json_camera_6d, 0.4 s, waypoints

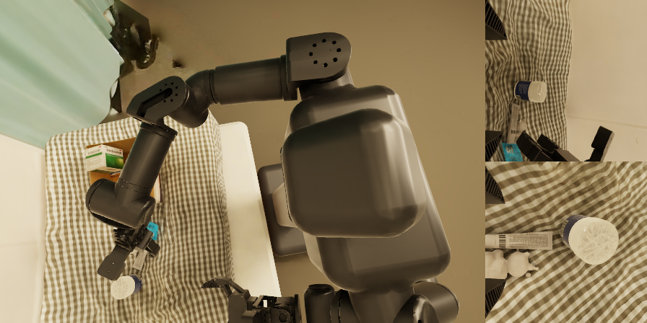R -328 279 835, -21 55 81, -93 -38 1, 80. L -122 390 706, -97 7 24, -2 -98 22, 94. Camera 953, 0 -22 -97
{"right": {"position": [-0.328, 0.279, 0.835], "rotation": [-0.311, 0.744, -0.592, -0.926, -0.378, 0.012], "gripper": 0.080}, "left": {"position": [-0.122, 0.390, 0.706], "rotation": [-0.245, -0.208, -0.947, -0.016, -0.976, 0.218], "gripper": 0.094}}

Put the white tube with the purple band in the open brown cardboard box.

{"right": {"position": [-0.328, 0.285, 0.850], "rotation": [-0.312, 0.748, -0.586, -0.926, -0.379, 0.009], "gripper": 0.040}, "left": {"position": [-0.122, 0.390, 0.706], "rotation": [-0.245, -0.208, -0.947, -0.016, -0.976, 0.218], "gripper": 0.094}}
